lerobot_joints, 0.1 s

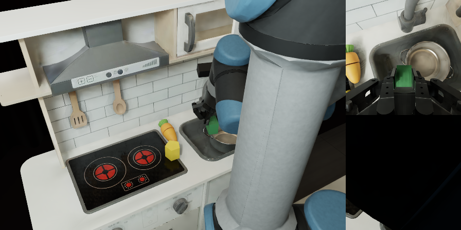R joints -208 -88 144 -167 -88 -9, 437 -72 74, 34 -14 -93, -33 -95 2, 25. Camera -113 355 641, 68 -37 -63, -48 -88 0
{"j1.pos": -208.3, "j2.pos": -88.1, "j3.pos": 143.7, "j4.pos": -167.0, "j5.pos": -87.8, "j6.pos": -9.1, "grip.pos": 29}

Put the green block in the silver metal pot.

{"j1.pos": -215.3, "j2.pos": -77.6, "j3.pos": 139.8, "j4.pos": -172.1, "j5.pos": -88.2, "j6.pos": -5.3, "grip.pos": 0}
